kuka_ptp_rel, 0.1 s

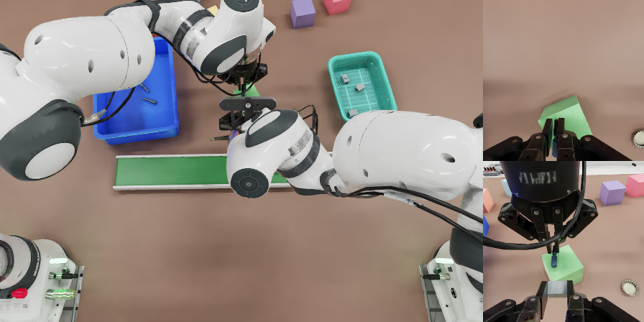R joints 92 28 -31 -119 -68 147 127, 377 2 120, 75 2 -67, 1 -100 -1, 23. L joints -53 38 5 -93 0 133 -52, 475 14 89, 5 1 -100, 6 -100 -1, 8. Camera -86 0 1038, 34 2 -94, 0 -100 -2

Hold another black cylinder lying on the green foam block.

R: PTP_REL {A1 -0.36, A2 0.67, A3 0.01, A4 0.39, A5 -0.20, A6 0.46, A7 0.27}
R: GRIP(0.0)
L: PTP_REL {A1 0.05, A2 0.13, A3 -0.05, A4 -0.10, A5 0.03, A6 0.24, A7 -0.02}
L: GRIP(0.1)
